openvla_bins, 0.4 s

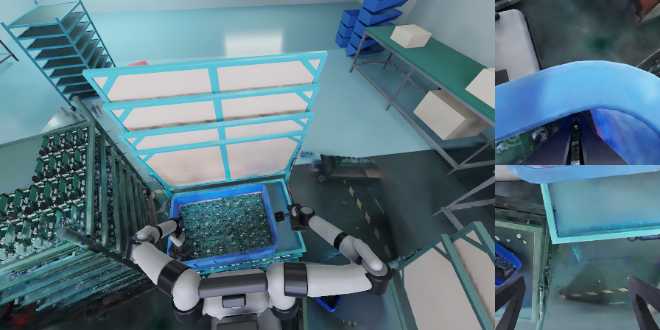R 243 295 1041, 3 59 81, -7 -80 59, 89. L -375 526 1101, -16 91 38, -97 -21 10, 5. Camera 1218, -2 -62 -79

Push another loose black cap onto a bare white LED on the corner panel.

128 128 128 128 128 128 253 128 132 130 128 128 128 3
